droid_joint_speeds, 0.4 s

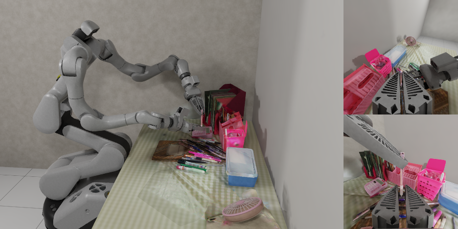R joints -51 5 -8 -102 -18 -27 39, 626 40 142, 71 61 -35, 65 -76 0, 23. L joints 17 37 26 -105 -18 59 -48, 621 37 235, 40 -66 -64, -86 -52 -1, 8. Camera 634 -1767 880, -9 93 -34, 99 10 0

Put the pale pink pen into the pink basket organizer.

[-0.20, 0.00, 0.01, -0.36, -0.06, -0.21, -0.02, 0.79, 0.05, -0.06, -0.11, -0.05, -0.01, 0.16, 0.15, 1.00]
